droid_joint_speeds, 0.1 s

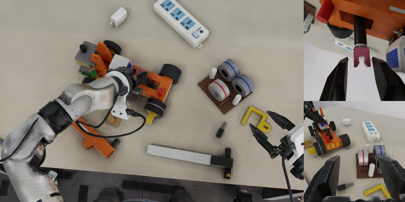R joints -6 -50 -22 -2 40 23 60, 306 -216 160, 68 71 -21, 72 -69 0, 47. L joints -75 57 -70 10 60 -27 -21, 403 78 102, 65 -39 -65, 24 92 -32, 30. Camera 60 -6 935, 32 5 -95, 15 -99 0

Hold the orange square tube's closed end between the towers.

[0.00, 0.00, 0.00, 0.00, 0.00, 0.00, 0.00, 0.41, -0.04, 0.31, 0.09, -0.32, -0.28, -0.12, -0.18, 0.63]
